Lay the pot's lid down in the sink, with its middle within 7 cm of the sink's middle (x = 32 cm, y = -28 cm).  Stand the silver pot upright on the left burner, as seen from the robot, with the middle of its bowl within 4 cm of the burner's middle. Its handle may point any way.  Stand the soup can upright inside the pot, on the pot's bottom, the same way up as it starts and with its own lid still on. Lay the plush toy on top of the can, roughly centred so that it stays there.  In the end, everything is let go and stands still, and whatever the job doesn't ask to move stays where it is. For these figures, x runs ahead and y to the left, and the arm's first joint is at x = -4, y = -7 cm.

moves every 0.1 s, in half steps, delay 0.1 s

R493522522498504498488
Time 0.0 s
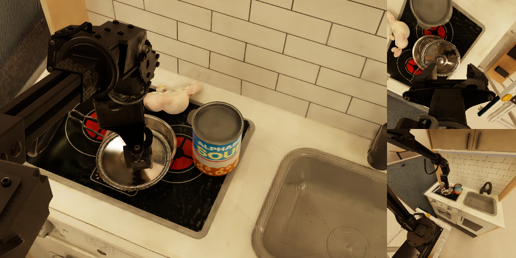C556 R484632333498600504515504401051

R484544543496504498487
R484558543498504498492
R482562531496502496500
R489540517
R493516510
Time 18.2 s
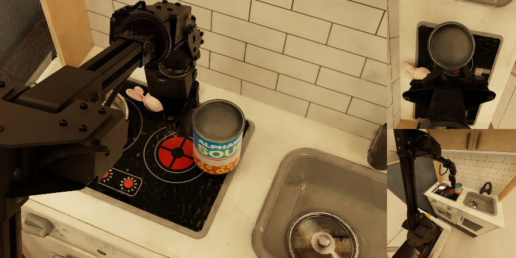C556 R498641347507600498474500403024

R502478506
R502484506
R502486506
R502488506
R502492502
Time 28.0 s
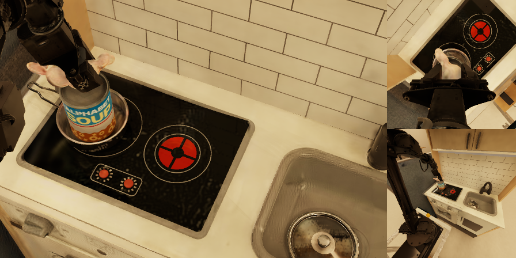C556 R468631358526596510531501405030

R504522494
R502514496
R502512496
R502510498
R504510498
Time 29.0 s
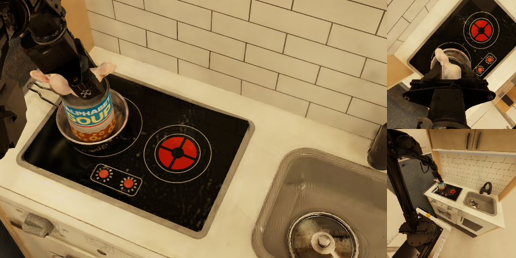C556 R468635358526596509532500405030

hold
R500500502502500500521
R500500502502500500521
R500500502500500500514
hold
R500466506504498500500
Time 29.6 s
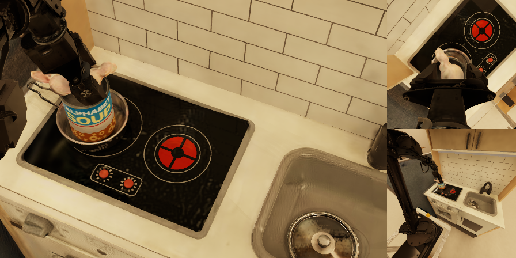C556 R468635358526596509532501405050

R499430514506496498500
R494414508506498500500
R490404499506502504500
R482432463502502504500
R475458435498502502500
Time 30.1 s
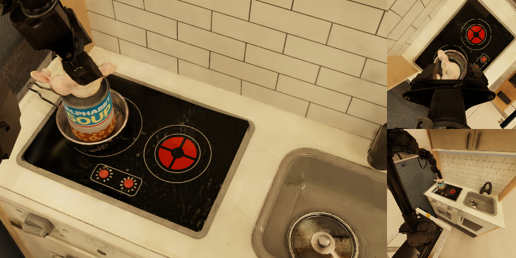C556 R469622357527596510531501405050

R473476436
R473486452500498504500
R481490475
R491490489
R496494498
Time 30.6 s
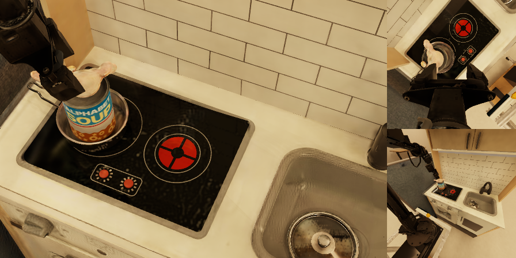C556 R466618347527596509531500405050

R494496498
R494496498
R496496498
R496498498
hold
hold
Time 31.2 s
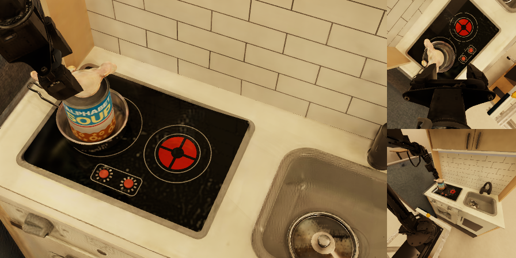C556 R465617347526596509531501405050

hold
hold
hold
hold
hold
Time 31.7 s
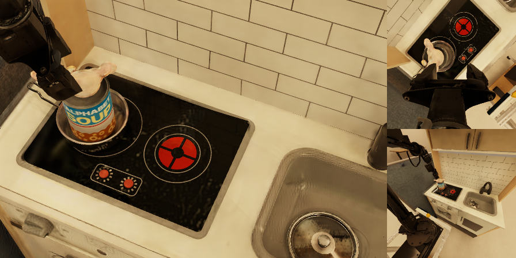C556 R465617347526596509531501405050

hold
hold
hold
hold
hold
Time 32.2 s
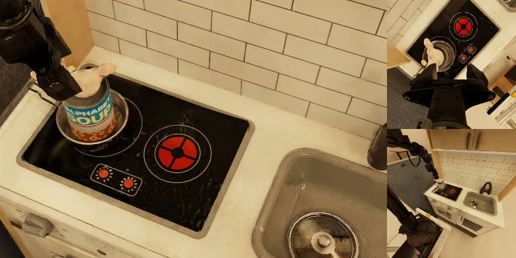C556 R465617347526596509531501405050

hold
hold
hold
hold
hold
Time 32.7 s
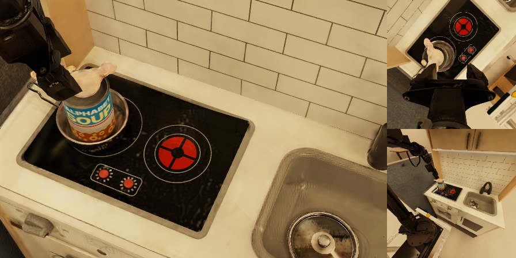C556 R465617347526596509531501405050

done
